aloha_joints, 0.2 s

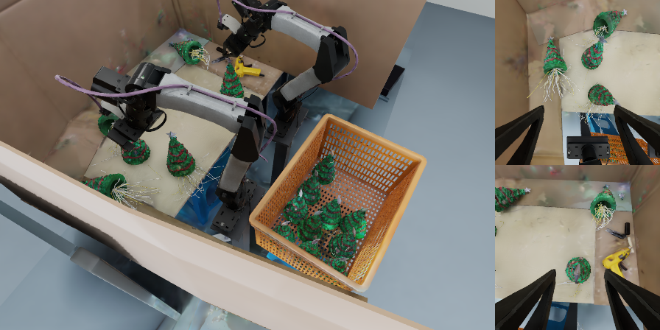R joints -14 56 56 -52 -9 -11, 263 -250 235, 63 -1 -77, 0 -100 0, 61. L joints 14 76 90 -79 6 12, 278 259 301, 44 -1 -90, 1 -100 1, 90. Camera -235 586 968, 24 -48 -85, -89 -45 0
[0.237, 1.319, 1.575, -1.378, 0.112, 0.207, 1.00, -0.250, 0.971, 0.979, -0.907, -0.155, -0.194, 0.69]

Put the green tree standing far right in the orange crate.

[0.237, 1.319, 1.575, -1.378, 0.112, 0.207, 1.00, -0.257, 0.950, 0.878, -0.792, -0.167, -0.205, 0.70]
